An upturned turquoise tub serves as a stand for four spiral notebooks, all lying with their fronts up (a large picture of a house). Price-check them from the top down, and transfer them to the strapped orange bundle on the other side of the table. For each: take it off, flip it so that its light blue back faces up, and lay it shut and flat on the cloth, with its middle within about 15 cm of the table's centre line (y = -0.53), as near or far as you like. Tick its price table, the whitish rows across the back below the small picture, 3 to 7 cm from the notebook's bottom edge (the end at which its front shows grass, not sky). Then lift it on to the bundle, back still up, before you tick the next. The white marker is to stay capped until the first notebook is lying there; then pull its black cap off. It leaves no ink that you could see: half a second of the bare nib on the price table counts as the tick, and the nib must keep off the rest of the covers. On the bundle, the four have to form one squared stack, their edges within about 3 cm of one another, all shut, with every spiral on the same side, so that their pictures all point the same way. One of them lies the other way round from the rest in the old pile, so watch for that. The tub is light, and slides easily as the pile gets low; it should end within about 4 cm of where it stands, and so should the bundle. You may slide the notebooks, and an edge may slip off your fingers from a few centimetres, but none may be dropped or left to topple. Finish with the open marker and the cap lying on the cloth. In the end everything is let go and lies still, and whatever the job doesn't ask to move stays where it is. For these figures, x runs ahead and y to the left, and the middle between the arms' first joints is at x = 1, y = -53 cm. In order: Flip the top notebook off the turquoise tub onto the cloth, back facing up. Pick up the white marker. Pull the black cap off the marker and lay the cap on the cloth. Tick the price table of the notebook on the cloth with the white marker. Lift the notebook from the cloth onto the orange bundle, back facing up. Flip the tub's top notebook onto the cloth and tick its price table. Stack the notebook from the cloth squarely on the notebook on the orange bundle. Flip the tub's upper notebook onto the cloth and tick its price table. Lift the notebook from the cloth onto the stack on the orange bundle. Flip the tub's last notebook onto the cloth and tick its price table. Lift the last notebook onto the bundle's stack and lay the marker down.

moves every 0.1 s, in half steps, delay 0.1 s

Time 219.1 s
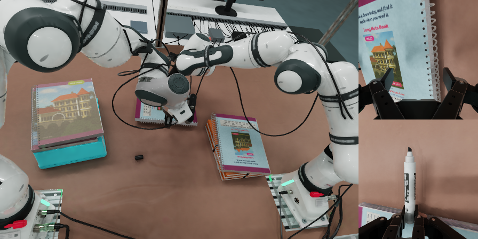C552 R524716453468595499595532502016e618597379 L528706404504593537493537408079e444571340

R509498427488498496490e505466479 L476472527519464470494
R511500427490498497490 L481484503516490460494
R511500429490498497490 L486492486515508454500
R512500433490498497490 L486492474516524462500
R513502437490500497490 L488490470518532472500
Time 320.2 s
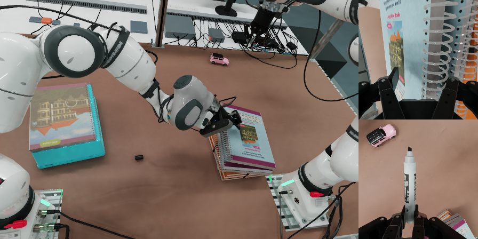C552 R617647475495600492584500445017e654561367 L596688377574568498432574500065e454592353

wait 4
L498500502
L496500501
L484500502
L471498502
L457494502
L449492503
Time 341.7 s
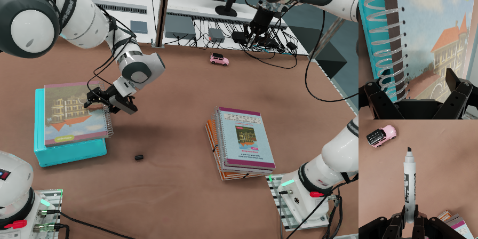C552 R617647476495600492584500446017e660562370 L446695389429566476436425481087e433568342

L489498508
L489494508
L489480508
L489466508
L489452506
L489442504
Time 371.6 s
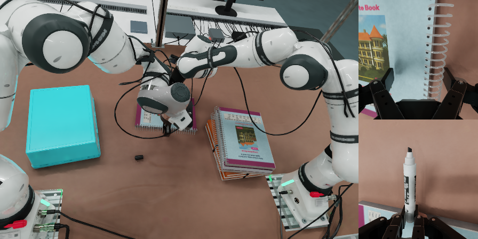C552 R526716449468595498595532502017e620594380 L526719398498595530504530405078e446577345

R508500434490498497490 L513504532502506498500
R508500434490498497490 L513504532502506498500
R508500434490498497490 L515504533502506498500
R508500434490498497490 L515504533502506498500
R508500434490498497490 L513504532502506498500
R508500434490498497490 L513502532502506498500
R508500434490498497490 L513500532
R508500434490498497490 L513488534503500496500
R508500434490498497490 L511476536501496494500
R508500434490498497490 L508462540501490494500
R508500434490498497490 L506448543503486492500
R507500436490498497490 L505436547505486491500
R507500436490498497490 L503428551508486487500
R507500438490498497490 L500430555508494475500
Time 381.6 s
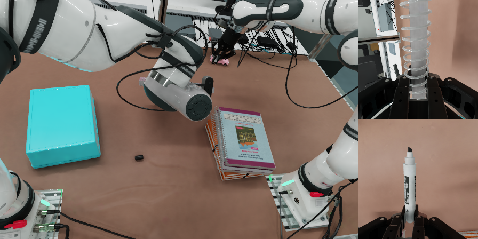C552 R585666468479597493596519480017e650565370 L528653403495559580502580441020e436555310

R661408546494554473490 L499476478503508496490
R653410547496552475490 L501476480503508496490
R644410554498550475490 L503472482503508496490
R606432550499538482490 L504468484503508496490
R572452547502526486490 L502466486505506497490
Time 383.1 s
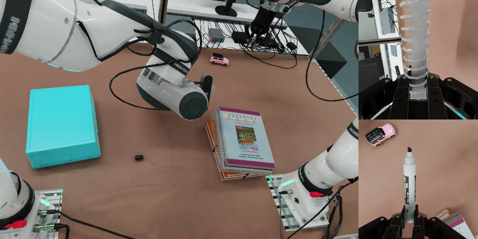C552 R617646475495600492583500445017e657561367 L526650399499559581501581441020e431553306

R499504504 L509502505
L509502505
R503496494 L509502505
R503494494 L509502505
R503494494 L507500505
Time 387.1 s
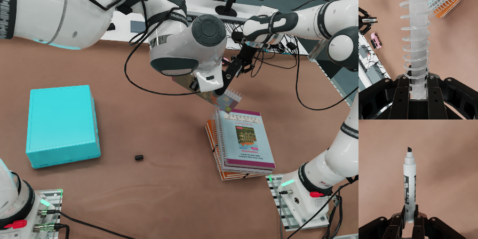C552 R619697473494599485585498447017e650572381 L552633392526585546448553433020e433554308

R487584516497504510490 L645482487488566486490
R485568518497504508490 L653502480495568479490
R487560516497506508490 L655512475500568470490
R487558518499506508490 L653512474503568464490
R487554518499504508490 L651508478506566462490
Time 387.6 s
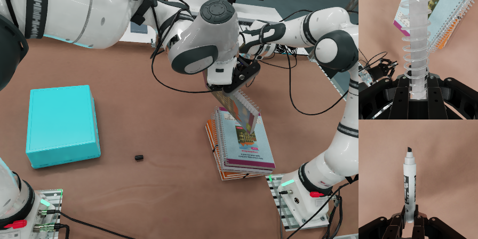C552 R618709473493599485585498447017e648578386 L573634384545585529427553457020e439557314

R489550519497504508490 L648500482506566460490
R489542517497504506490 L645496487506562458490
R489536519497506506490 L643492493504558458490
R487530520499506508490 L618500509502542462490
R487526520499506508490 L593508524497526465490
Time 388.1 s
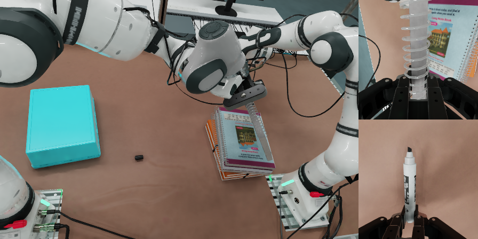C552 R619716472493599485585498447017e647581388 L596641372565576506424565498020e446565327

R487522520497504508490 L565518536494510471490
R489518521497504506490 L544524541493502477490
R487516520497504506490 L533518539495496479490
R487514520497506506490 L527510538495494481490
R489514519497506506490 L525496536497494481490
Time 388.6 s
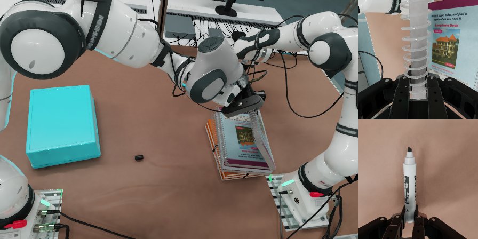C552 R618717473492599485585498447017e647582389 L601650372569573501427569503020e450572336

R491514517497504506490 L523490534498494484490
R494510511 L523494534498494484490
R495504507 L521500534498494484490
R496498501 L521504534498494484490
L521508534498494484490
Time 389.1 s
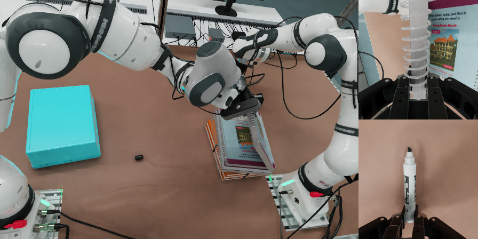C552 R617719476490598484583500445017e647584391 L602654372569572500428569503020e452574338

R499498496 L521506534498492484490
R501498496 L519504533498492484490
R503498496 L517508533498492484490
R503498496 L518512531498492486490
R503498496 L516516531498492486490
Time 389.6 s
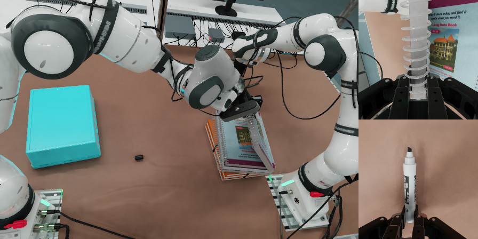C552 R617719476489598484584500445017e647585391 L602656372570571500429570503020e452576339

R503498496 L516518529498494488490
R503498496 L514518528498494488490
R503498496 L514518528496494487490
R503498496500500500528 L514518528496494487540
R503498496500500500528 L514518528496492487540
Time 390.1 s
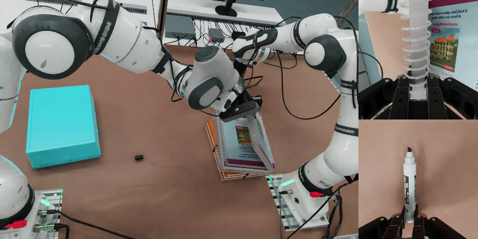C552 R617719476489598484584500445017e647585391 L603656373570571500429570503020e452576340

R503498496500500500528 L514518528496494487540
R503498496500500500518 L512518528496494489533
R503498496500500500506 L510516526497494491519
R503498496 L509510524497496491506
R503496496 L507508521497496493500
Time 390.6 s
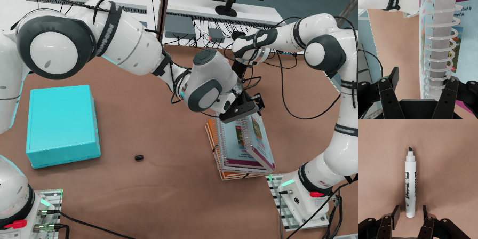C552 R617719475489598484584500445044e647585391 L604657374573568502432573501065e453578341

R500496498 L504508515
R500496498 L505504509
R500496498 L506498501
R500496498 L509494497
R500496500 L509492495
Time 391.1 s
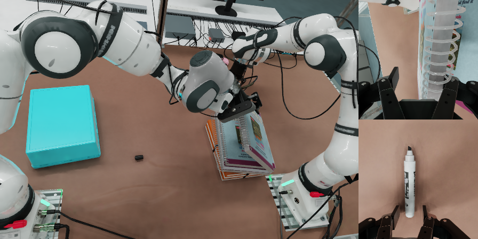C552 R617719475489598484584500445044e647585391 L603659377574567502433574500065e453579343

R500496500 L507494495
L505496497
L505498497
L501504496
R500500500 L499510496
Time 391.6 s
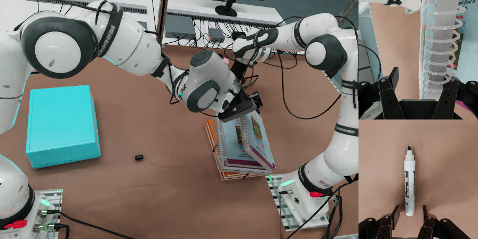C552 R617718475489598484584500445044e647583391 L604659377574567502433574500065e453580344

R500480500 L484536496
R500460502 L470560496
R500422500 L461586492
R502392498 L455602487
R505370497 L465596479
R507362495 L478580474
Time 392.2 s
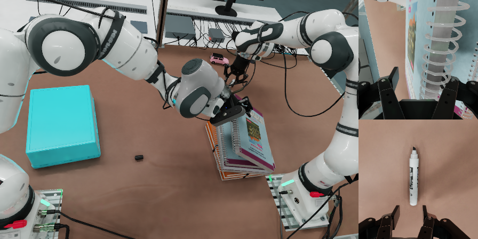C552 R616706476487598484584502445044e649579387 L598673380574567503433574499065e453584348

R509376493501502492500 L488556472
R511396494499502490500 L494538475
R513436494500502488500 L495522479
R513470496500502488500 L496514483
R514496500500502488500 L496504483
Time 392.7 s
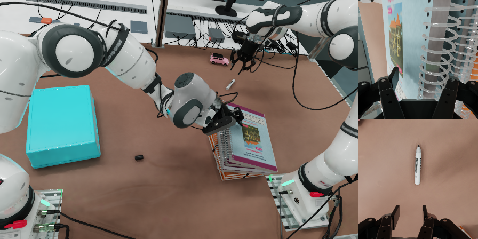C552 R615685475484597484584505446044e653571380 L597684378575567501433575498065e454590352

R514508500500502486500 L498498484
R514510502500502486500 L498494484
R512508504500502488500 L498494484
R511506506500504488500 L498494484
R507504505501504490500 L498494484
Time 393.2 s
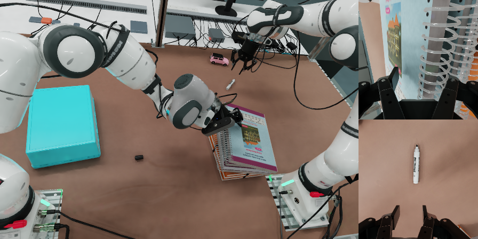C552 R616685474487598484584502446044e653570380 L597684378575566501434575499065e454591352

R505504507501502492500 L498494484
R501504506 L496494485
R501504506 L494494489
R501504508 L493494495
R501504508 L490494499
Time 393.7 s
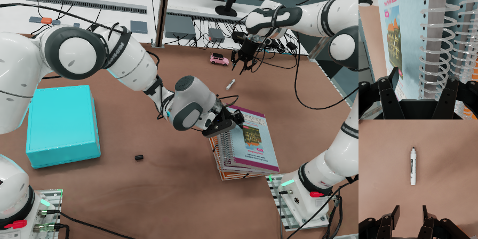C552 R617686474490598484583500445044e652570379 L598684376575566501434575500065e455590352

R499502508 L488494502
R497502508 L487496504
R497500508 L490496502
R497500506 L493498503
L495500503
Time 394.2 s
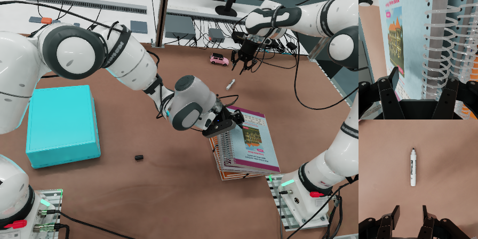C552 R617686475490598484583500445044e652571380 L597683376575567502433575500065e455589351

L495504503
L498504502
L498504502
hold
hold
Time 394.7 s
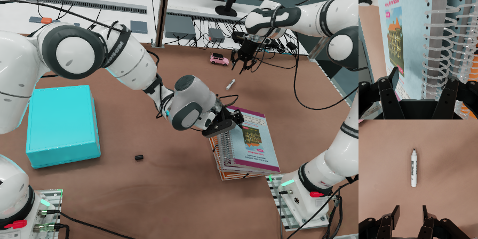C552 R617686475490598484583500445044e652571380 L597684376574567502433574500065e454589351

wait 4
L500498502
L496498501
L484496502
L472496500
L458496500
L448494498
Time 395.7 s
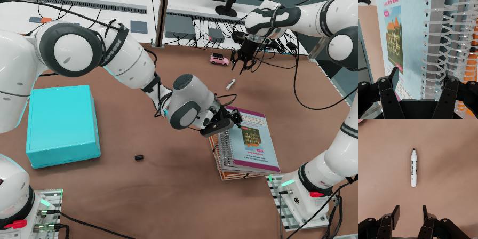C552 R617686475490598484583500445044e652571380 L594684377574567501433574500065e452588352

L442492495
L440490493
L437480491
L433474488
L433468486
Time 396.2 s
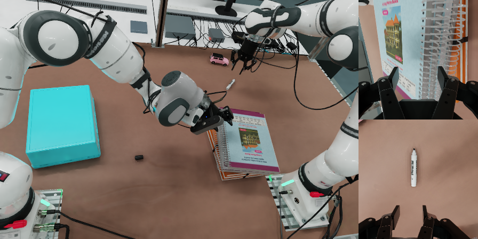C552 R617686475490598484583500445044e652571380 L584681378575567501433575500065e444584354

L437462487
L453468487
L468480487
L482494487
L490504488
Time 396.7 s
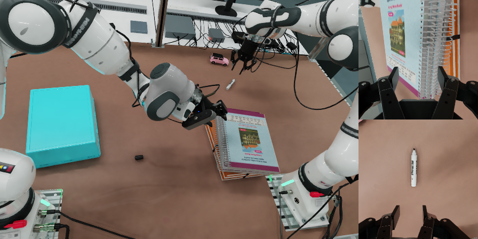C552 R617686475490598484583500445044e652571380 L576675377575566502434575500065e436579353

L496506489
L497506493
L497506493
L497504495
L498504498
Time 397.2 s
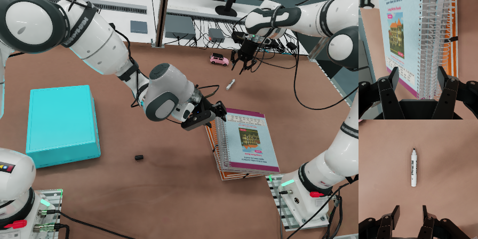C552 R617686475490598484583500445044e652571380 L576675376575567502433575500065e435578352

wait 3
L496494501
L491488503
L469460505
L448432510
L427408515
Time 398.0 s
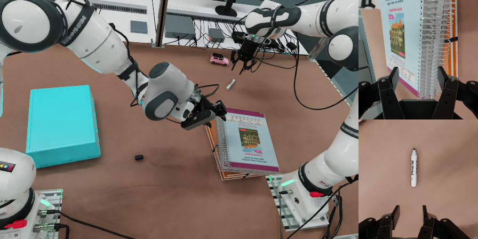C552 R617686475490598484583500445044e652571380 L574671376575566501434575499065e431576351

L410394521
L418408518
L433426514
L462454509
L488470502
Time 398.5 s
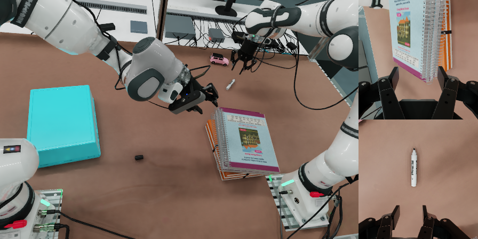C552 R617686475490598484583500445044e652571380 L560657379573568501432573499065e415570348

L504478503
L510478503
L511476508503500494500
L511474510503500494500
L510476512503498494500
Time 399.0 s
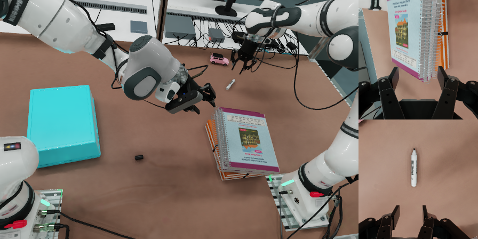C552 R617686475490598484583500445044e652571380 L559657377573569501431573500065e413569348

L508478513503498494500
L506484515
L502490510
L501494506
hold
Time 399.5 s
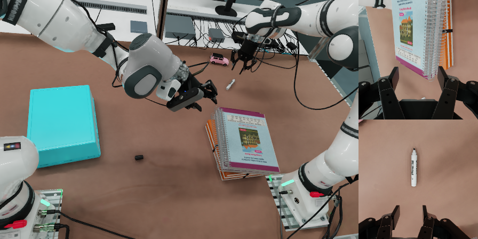C552 R617686475490598484583500445044e652571380 L560654379574567502433574500065e413569348

hold
hold
hold
hold
hold
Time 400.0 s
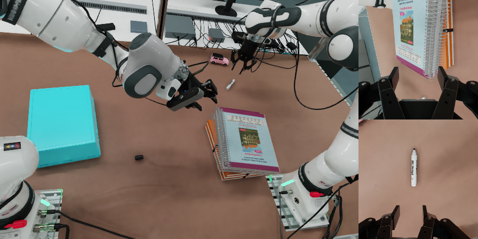C552 R617686475490598484583500445044e652571380 L560654379574567502433574500065e413569348

hold
hold
hold
hold
hold
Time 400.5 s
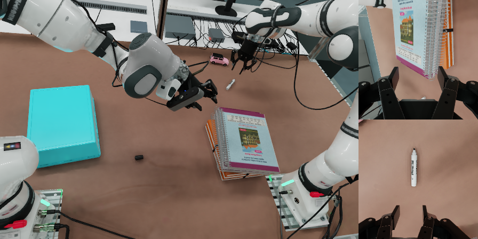C552 R617686475490598484583500445044e652571380 L560654379574567502433574500065e413569348

hold
hold
hold
hold
hold
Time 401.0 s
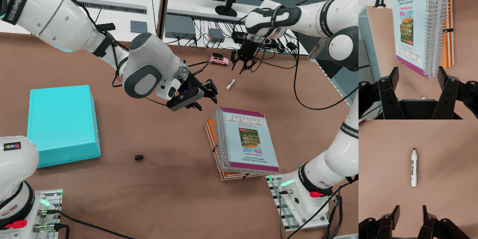C552 R617686475490598484584500445044e652571380 L560654379574567502433574500065e413569348

done
